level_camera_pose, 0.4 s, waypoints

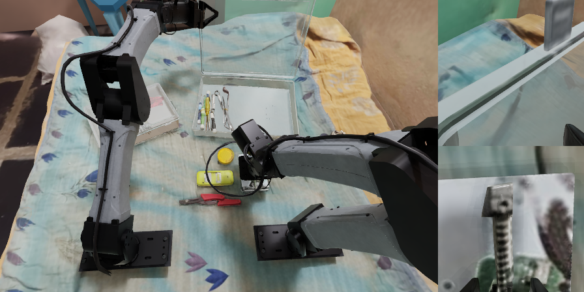R 117 586 247, 4 95 31, 100 -6 5, 29. L -29 353 687, 77 27 58, 63 -18 -76, 61. Camera 603, 1 87 49, 100 -1 0
R529647312504595531600494505029 L493588422577527558563482424061

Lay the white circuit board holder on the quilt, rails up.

R530636312504595530600494505029 L493588417577530557560495420061
